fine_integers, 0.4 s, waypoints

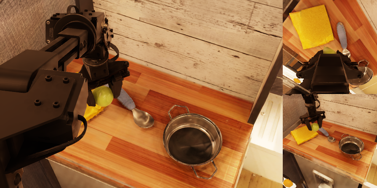R 300 90 74, 1 -1 -100, 75 -66 2, 31. Camera -6 -124 605, 51 24 -82, 42 -91 0
29962,9028,7449,28438,12968,51,3083

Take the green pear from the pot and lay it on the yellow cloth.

29790,15920,5157,27859,14275,70,2012
